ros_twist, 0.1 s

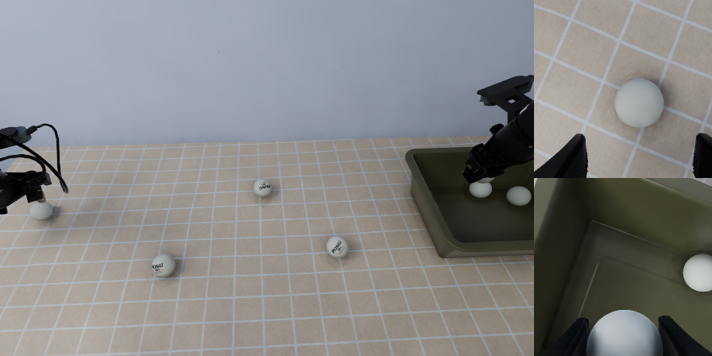R 406 -338 140, 30 3 -95, 38 -92 9, 39. L 405 480 88, 44 20 -87, 41 -91 0, 56. Camera 8 26 537, 70 1 -71, -1 -100 -2

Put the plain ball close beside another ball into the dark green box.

right_twist: {linear: {x: 0.030, y: -0.119, z: -0.041}, angular: {x: -0.02, y: 0.07, z: -0.15}}
right_gripper: {position: 0.034}
left_twist: {linear: {x: 0.000, y: 0.000, z: 0.000}, angular: {x: 0.00, y: 0.00, z: 0.00}}
left_gripper: {position: 0.057}
